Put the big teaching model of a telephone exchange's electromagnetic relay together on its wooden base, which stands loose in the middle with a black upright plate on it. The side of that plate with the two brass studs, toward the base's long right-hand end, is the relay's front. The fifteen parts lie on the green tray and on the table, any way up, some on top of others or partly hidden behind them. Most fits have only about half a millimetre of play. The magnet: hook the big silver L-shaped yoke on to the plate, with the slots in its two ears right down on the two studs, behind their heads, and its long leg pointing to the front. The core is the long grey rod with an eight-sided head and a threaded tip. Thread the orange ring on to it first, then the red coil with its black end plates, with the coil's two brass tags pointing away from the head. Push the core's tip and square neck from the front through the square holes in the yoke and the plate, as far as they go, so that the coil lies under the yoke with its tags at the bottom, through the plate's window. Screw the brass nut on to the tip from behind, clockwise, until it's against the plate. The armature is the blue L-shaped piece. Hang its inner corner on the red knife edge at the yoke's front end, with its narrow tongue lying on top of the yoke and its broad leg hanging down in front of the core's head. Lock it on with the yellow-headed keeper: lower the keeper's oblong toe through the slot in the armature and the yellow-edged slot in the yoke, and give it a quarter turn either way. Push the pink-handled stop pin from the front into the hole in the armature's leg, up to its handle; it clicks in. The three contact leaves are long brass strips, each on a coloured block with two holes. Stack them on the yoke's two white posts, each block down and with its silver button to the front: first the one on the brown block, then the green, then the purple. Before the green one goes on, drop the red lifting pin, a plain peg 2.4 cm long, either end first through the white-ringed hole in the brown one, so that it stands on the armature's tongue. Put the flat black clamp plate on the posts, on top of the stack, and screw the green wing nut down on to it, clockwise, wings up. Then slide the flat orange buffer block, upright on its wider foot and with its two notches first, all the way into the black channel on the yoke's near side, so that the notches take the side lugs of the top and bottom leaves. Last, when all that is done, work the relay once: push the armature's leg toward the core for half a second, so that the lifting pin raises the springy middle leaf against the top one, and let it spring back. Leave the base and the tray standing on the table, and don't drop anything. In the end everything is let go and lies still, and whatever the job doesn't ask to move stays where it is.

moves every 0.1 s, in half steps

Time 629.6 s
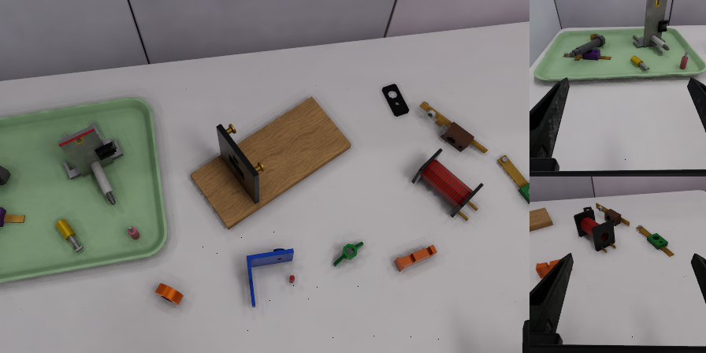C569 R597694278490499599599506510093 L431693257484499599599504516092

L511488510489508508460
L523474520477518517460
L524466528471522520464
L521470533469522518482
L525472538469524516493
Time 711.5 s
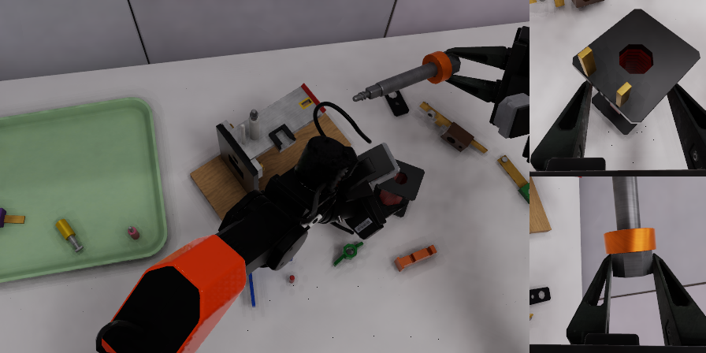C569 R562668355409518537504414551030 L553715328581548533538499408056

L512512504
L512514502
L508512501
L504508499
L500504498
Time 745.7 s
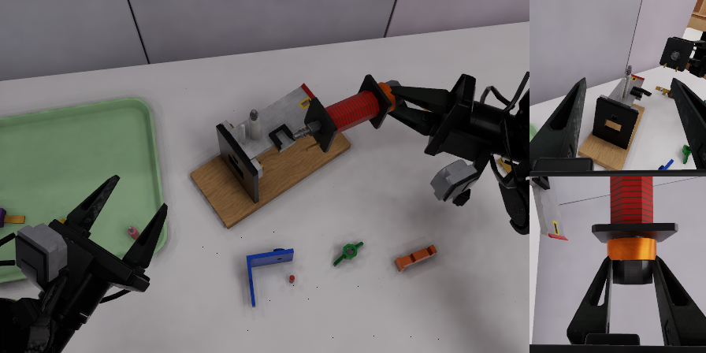C569 R543669343405492530512401512030 L471657306552490585583485447065

R505570505501496494490 L445504474500492514500
R505572505499496494490 L445504474502492514500
R505576505505496493490 L438510471501492520500
R507588505503494490490 L426514469499488522500
R506574503497496493490 L445504478500490514500
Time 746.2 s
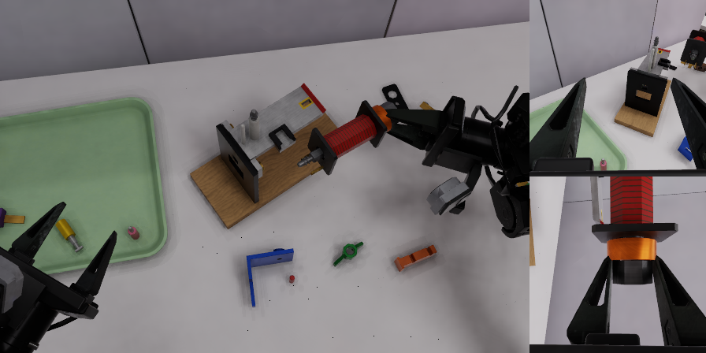C569 R544684343403496525506400505030 L456661300548499588588498452065

R499574510497496495490 L473498490501492506500
R488576514505494495490 L495498495
R487576516501496494490
R475568531493498495490
R462550539492500497490
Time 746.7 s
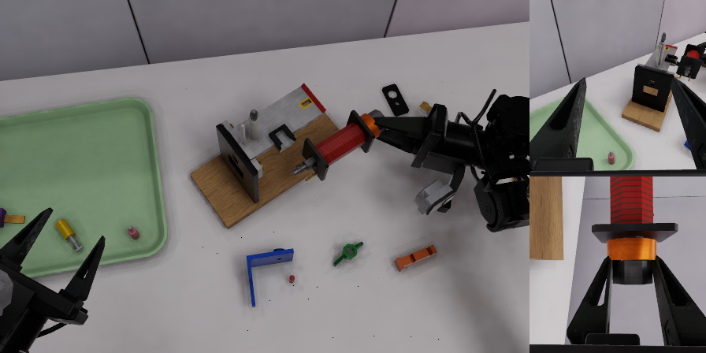C569 R541696348403498523502400501030 L454661299546500589589500454065

R467534530
R470526524
R470518526
R468512526
R480512515
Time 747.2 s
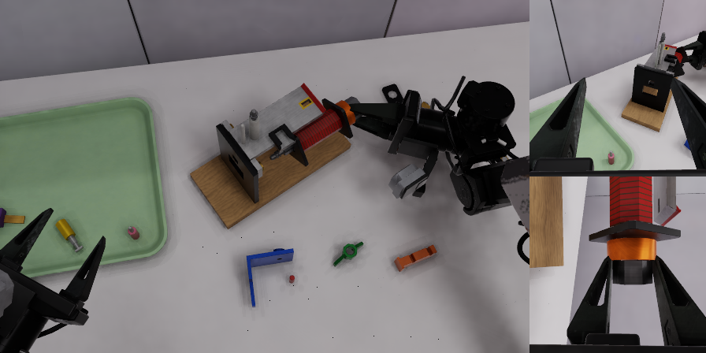C569 R535699354403499522502400502030 L455661299546500589589500454065

R484510512
R484510512
R482508512
R484510510
R483510508
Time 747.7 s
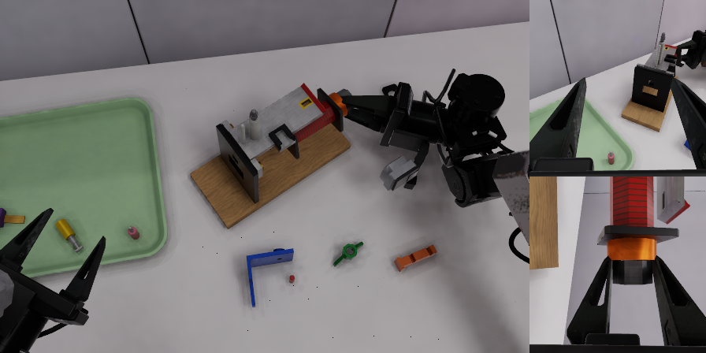C569 R532699357403499523502400501030 L455661299546500589589500454065

R483510508
R481510507
R489510506
R495510503
R498510500
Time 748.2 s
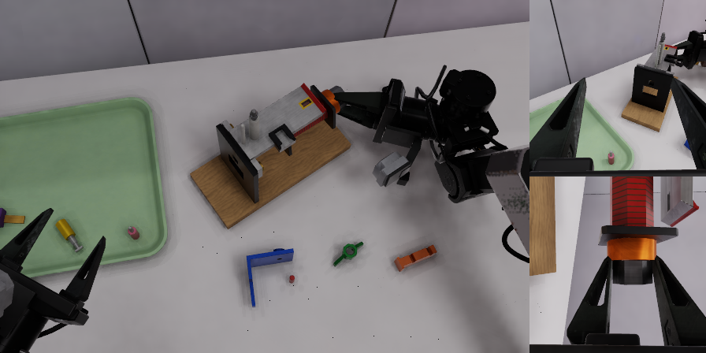C569 R530700359403499522502400502030 L455661299546500589589500454065

R498508500
R498508500
R496508499
R498506500
R498504500
hold
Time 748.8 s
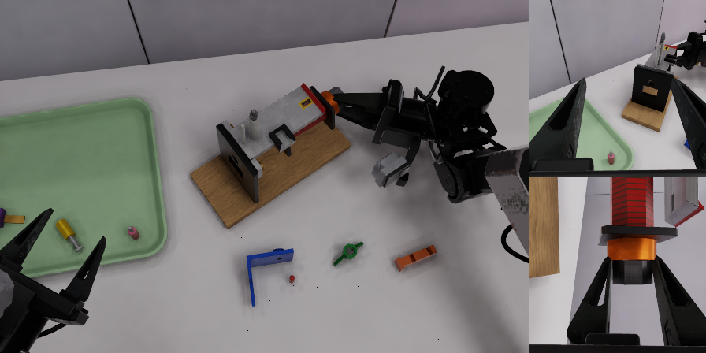C569 R529700359403499523501400503030 L455661299546500589589500454065

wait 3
R492502515504492501490
R483504530508484499490
R473506543506488499490
R467510548
R465508547
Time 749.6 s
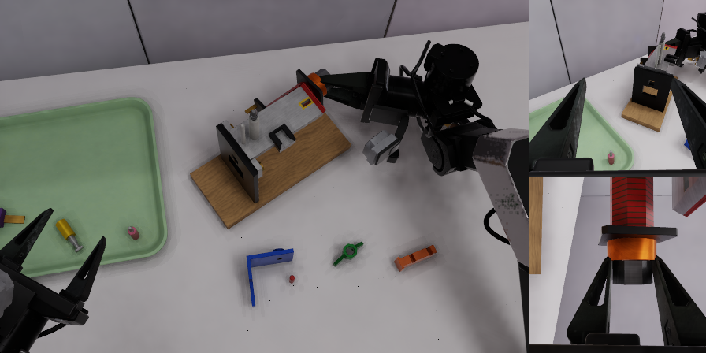C569 R524700367401499516501400500030 L455661299546500589589500454065

R465506545
R477490533
R487474520
R499470506
R508472499
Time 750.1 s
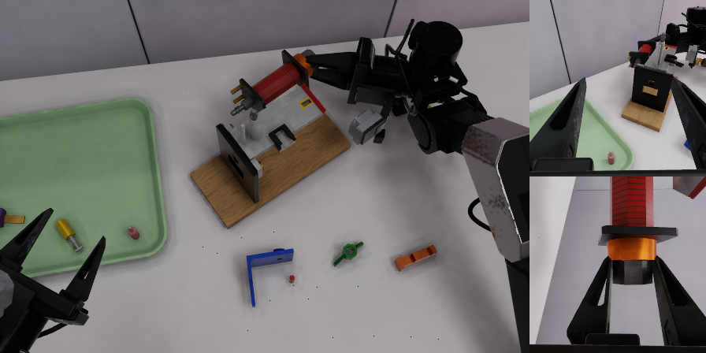C569 R520697372401499515501400501030 L455661299546500589589500454065

R511484492
R512494488
R512500488
R512506488
R512504488
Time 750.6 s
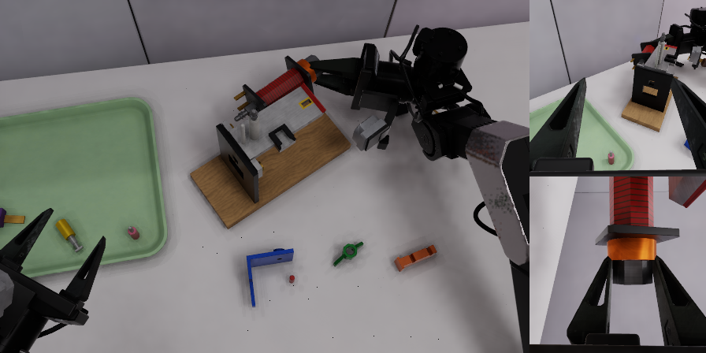C569 R521698370401499516501400501030 L455661299546500589589500454065

R512502488
R512500488
R512500486
R513498484
R513496484
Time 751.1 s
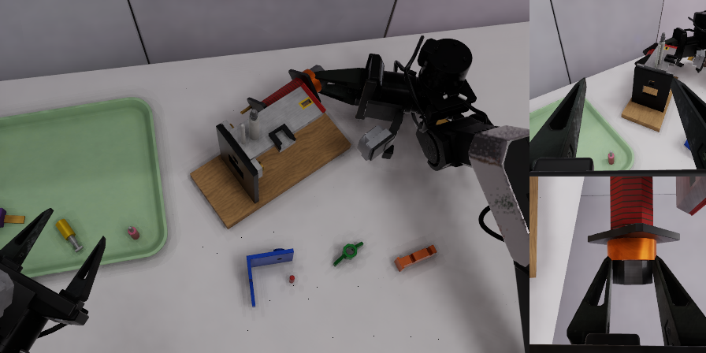C569 R523700367401499516501400502030 L455661299546500589589500454065

R515494484
R515492484
R515490482
R515490482
R515490482
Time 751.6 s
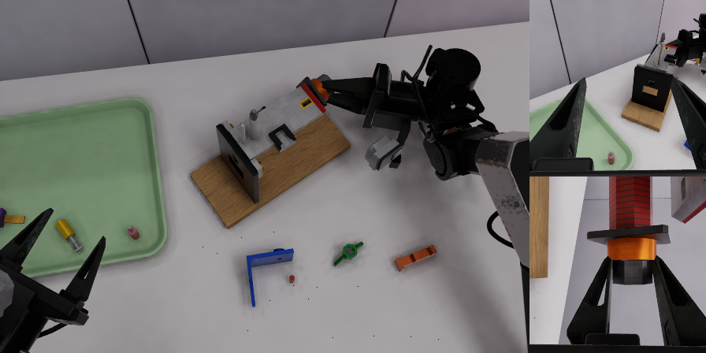C569 R526700363401499516501400502030 L455661299546500589589500454065

R513490484
R510492487
R510492487
R512494488
R512494488
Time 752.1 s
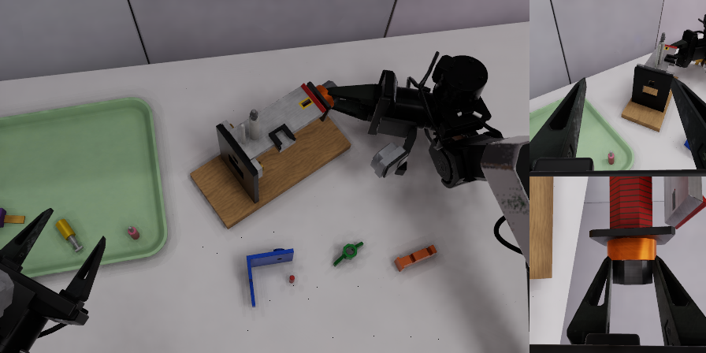C569 R527700361401499516501400502030 L455661299546500589589500454065

R507494493
R505494497
R504494499
R502494498
R502494498
R502496498
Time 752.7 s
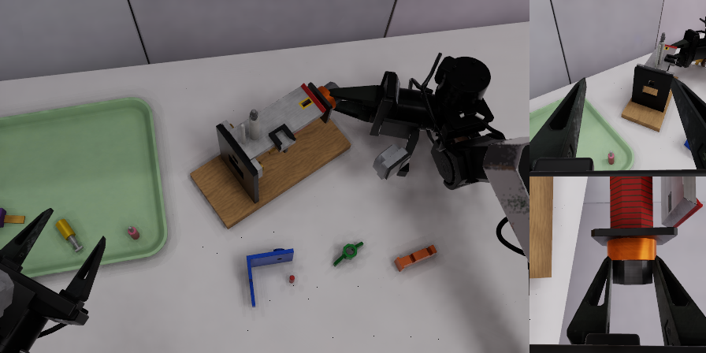C569 R528699360401499515501400501030 L455661299546500589589500454065

R502496498
hold
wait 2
R495500495
R487500492500502498490
R485502492
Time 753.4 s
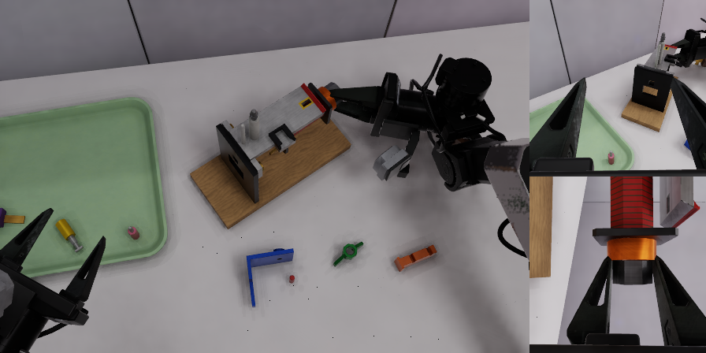C569 R528699359401499516501400500030 L455661299546500589589500454065

R483502489
R485502492
R487502492
R485502492
R489502494
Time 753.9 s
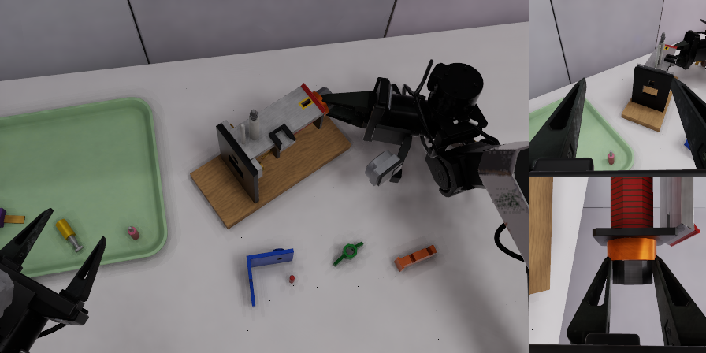C569 R525699358401500516500400500030 L455661299546500589589500454065

R494502497
R496500497
R496500499
R496500499
R496500499
R496500499
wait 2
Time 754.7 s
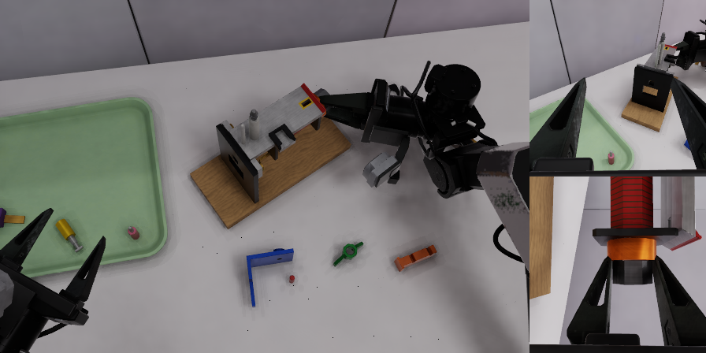C569 R524699357401500516500400500030 L455661299546500589589500454065

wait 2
R498502498
R497504495498500502490
R493502495
R493500493
R493500493
R495502493
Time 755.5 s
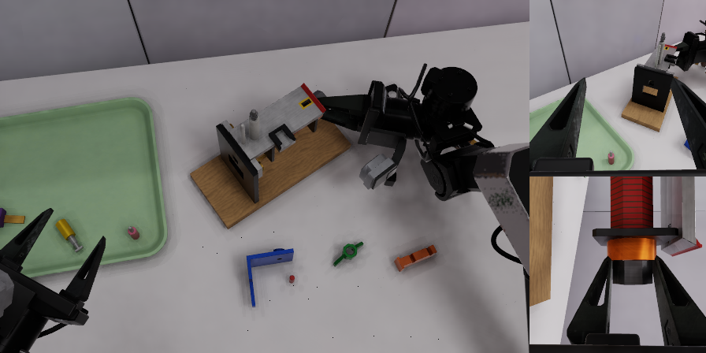C569 R523699356401499516501400500030 L455661299546500589589500454065

R495502493
R493506495
R493502495
R493498495
R496498497
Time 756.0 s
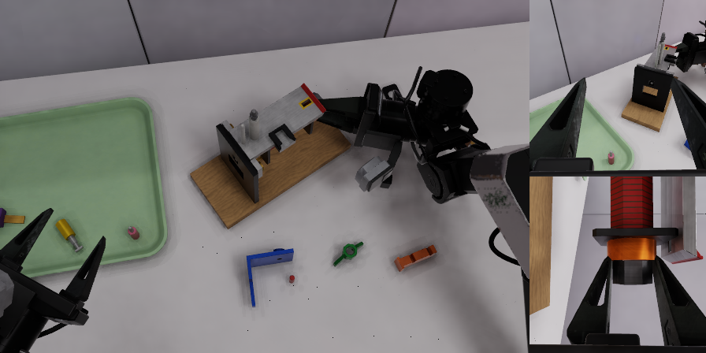C569 R521699356401499516501400500030 L455661299546500589589500454065

hold
hold
hold
R499500496
R495502493
R493500493
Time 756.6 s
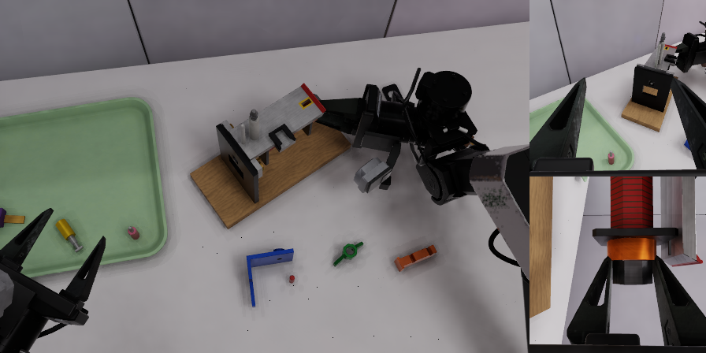C569 R521699355401499516501400501030 L455661299546500589589500454065

R493500493
R495500493
R495500493
R493502495
R492504497
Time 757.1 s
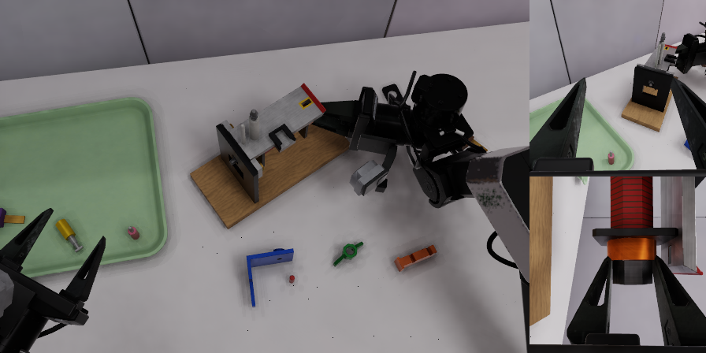C569 R519699354401500516501400501030 L455661299546500589589500454065

R494504497
R496504497
hold
hold
hold
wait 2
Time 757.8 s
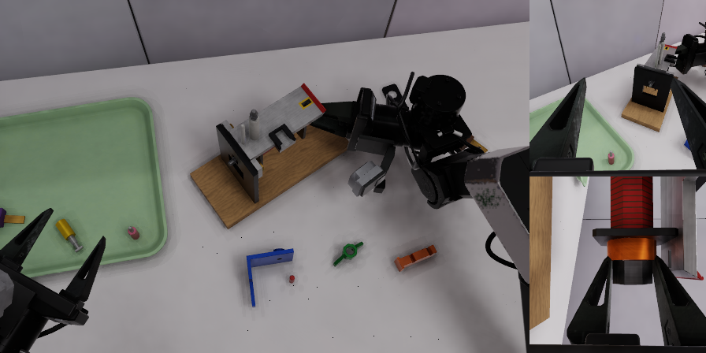C569 R519699354401499516501400500030 L455661299546500589589500454065

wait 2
R496502497
R493498493
R491498491
R491496491
R495496495
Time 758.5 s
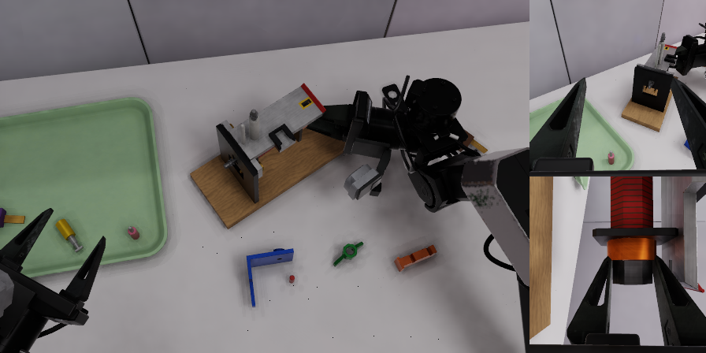C569 R517699353401499517501400501030 L455661299546500589589500454065

R496496497
R496498497
R496498497
R497498495
R496498497
R496498497
R496498497
R496498497
R496498497
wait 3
L483518518490488497495
L467538533483474493495
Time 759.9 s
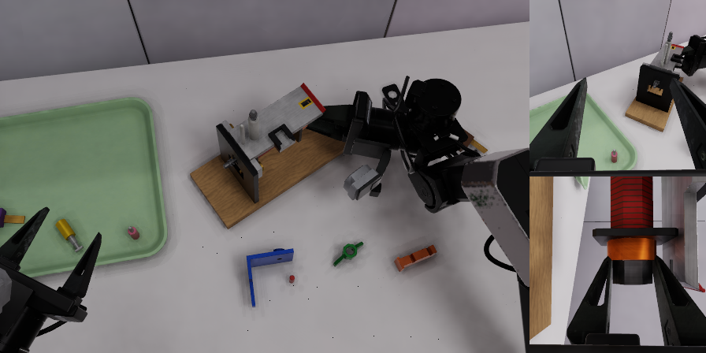C569 R517699353401500517501400501030 L452662300540502591591498460063

L462548541479470493500
L464552541477470495500
L462552541477470495500
L464550541479470495500
L463548543479470495500
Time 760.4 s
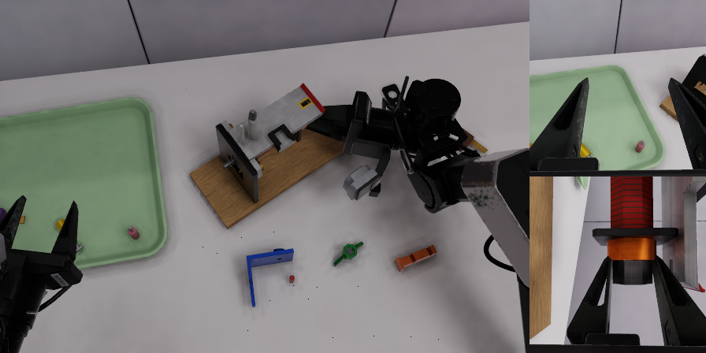C569 R517699353401500517501400501030 L441673310513517598599488489061

L463550543477472495500
L463550543479470495500
L461552543479468495500
L464554541477470495500
L463552543477470495500
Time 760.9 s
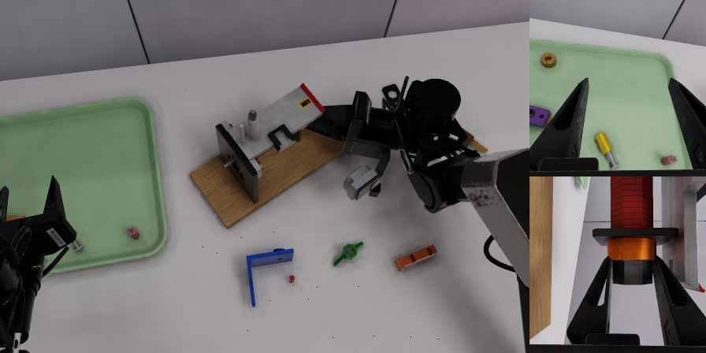C569 R517699353401500517501400501030 L431684320487534593597484520061

L461550543479470495500
L461552543479470495500
L459554543479468495500
L459554543477468495500
L459556543477468495500
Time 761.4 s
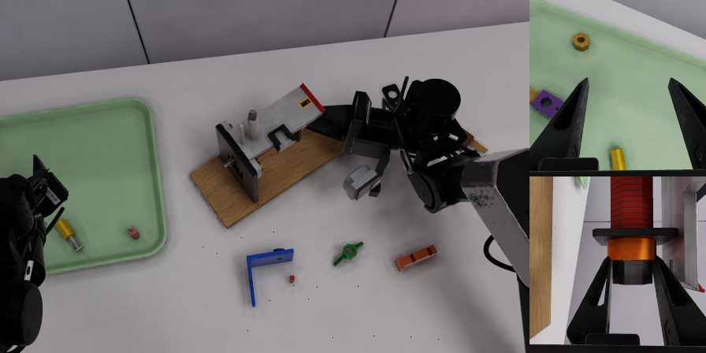C569 R517699353401500517501400501030 L421694329464550579586485549061

L457554542479468495500
L457556542479468495500
L457556542477468495500
L460554541478470497500
L464548535480476497500
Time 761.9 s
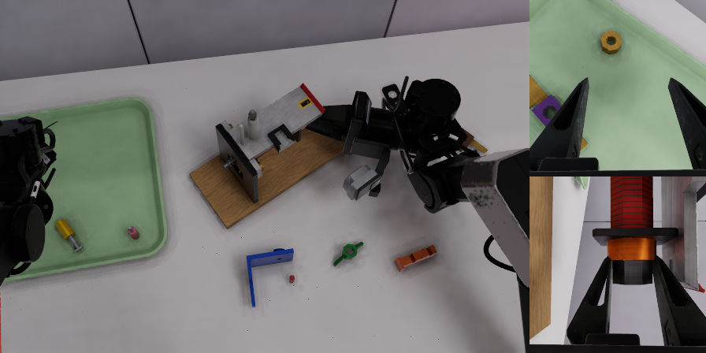C569 R517699353401500517501400501030 L411704338448563557569492572061

L472542528484480498500
L481528517490488499500
L486524514492490499500
L484520512492488497500
L484516514494490497500
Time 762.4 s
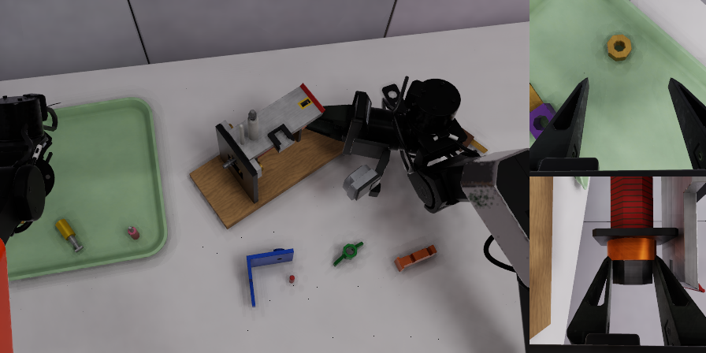C569 R517699353401500517501400501030 L407709342444569547561496579061

L484518512494490499500
L484518510494490499500
L486516510494492499500
L487516508494492499500
L489514508496492499500
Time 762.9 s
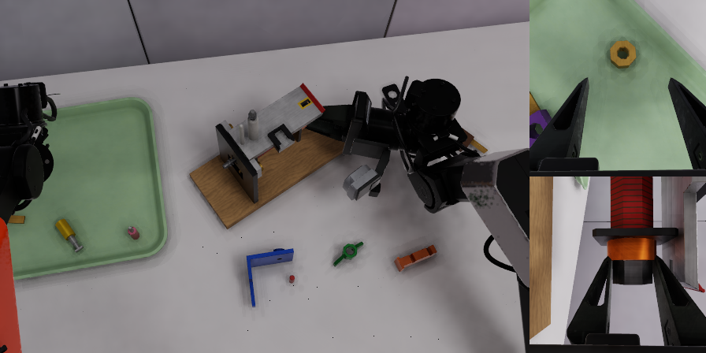C569 R517699353401500517501400501030 L405712344442571540556499583061

L491512505
L494508501
L494504499
L496502499
L496502499
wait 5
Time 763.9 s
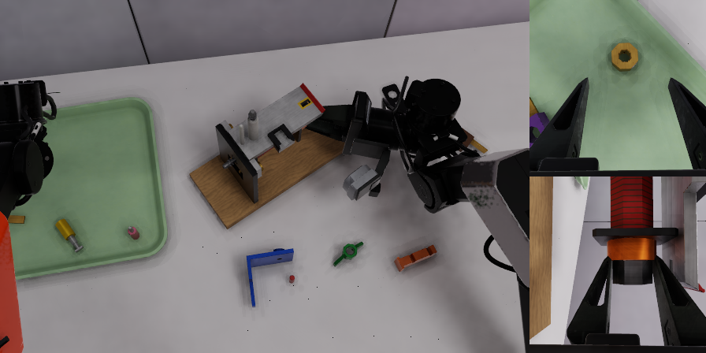C569 R517699353401500517501400501030 L404713344441571538554500584061

L489516508500496500487
L480530515500494500487
L478536515500494500493
L482534513
L486524512
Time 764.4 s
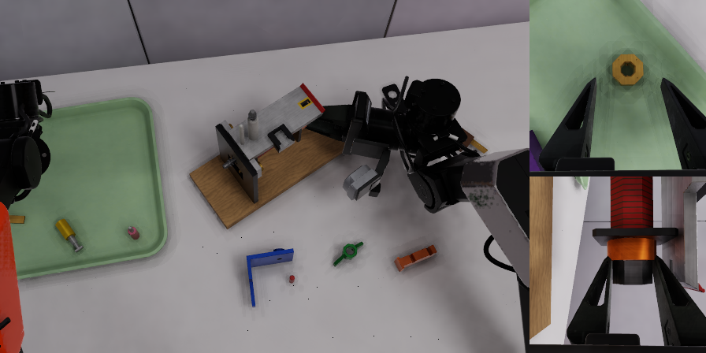C569 R517699353401500517501400501030 L400719347440571536551500586049

L489520508
L491514507498500500500
L491512507
L491512507
L491514507
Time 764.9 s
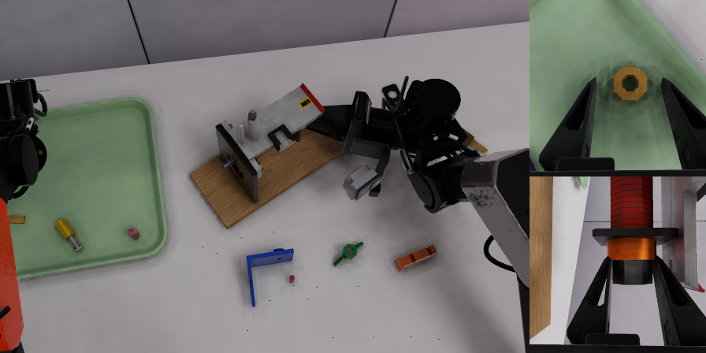C569 R517699353401500517501400501030 L397722348439571535550501587049

L491514507
L495508505
L499506504
L500506502
L500506502500500500460
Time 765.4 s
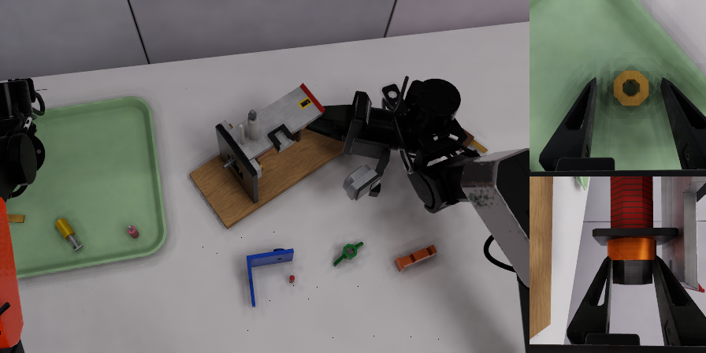C569 R517699353401500517501400501030 L396723349439571535550501587042

L500506500500500500460
L500504500500502500466
L502502500500502500476
L502500498500500498475
L500500498500500498475
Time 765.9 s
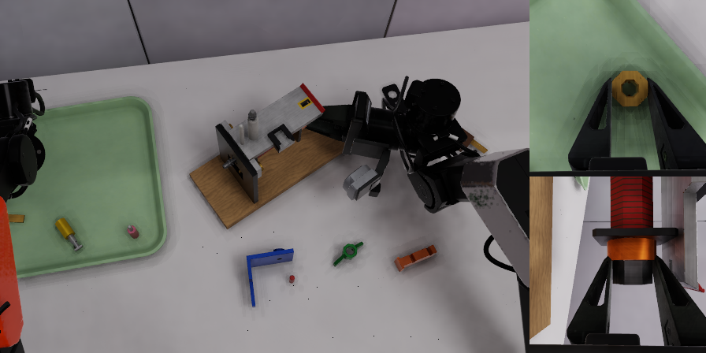C569 R517699353401500517501400501030 L396723349439571536550500586026

L500500500
hold
hold
hold
L504466501
L506430501
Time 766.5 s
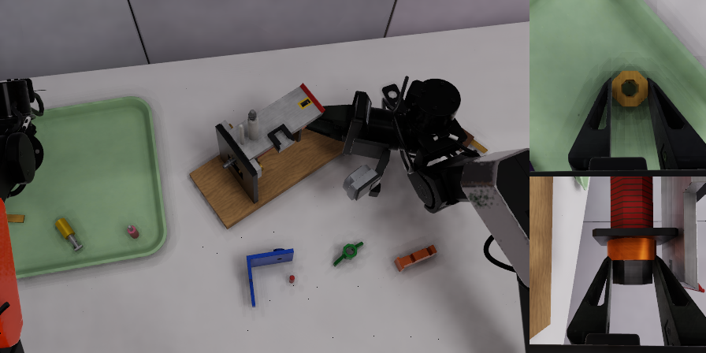C569 R517699353401500517501400501030 L396721348440572534551502586026

L529434510510496487490
L550452517518492472490
L564480516515494466490
L565492514517492468490
L565500512515490468490
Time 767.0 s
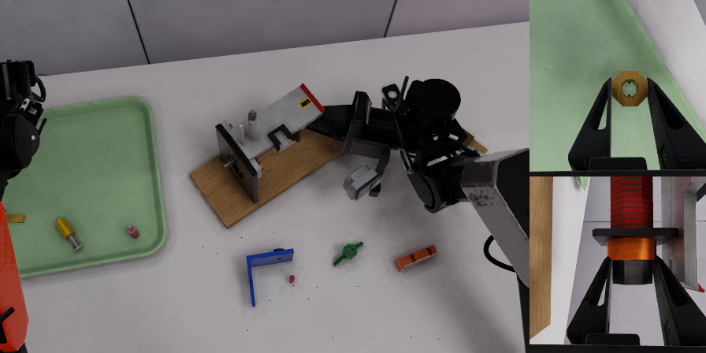C569 R517699353401500517501400501030 L408715351456581539540479589026

L567500510511492465490
L568498508509492465490
L566496508511490465490
L568498504507488465490
L567494500505488466490
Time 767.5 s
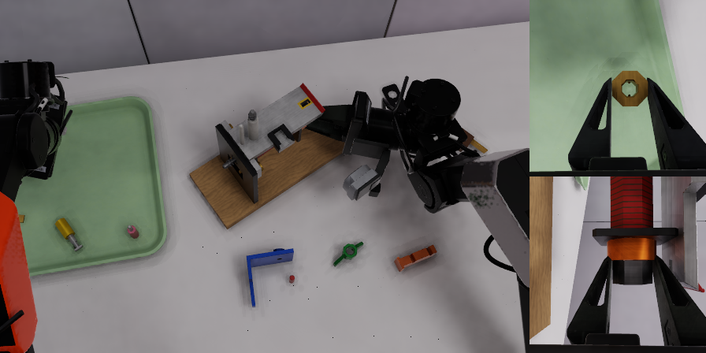C569 R517699353401500517501400501030 L425716352480589542520462590026

L567492498503488466490
L567490498503488464490
L565488496501488466490
L566486494499488465490
L566486492495488465490
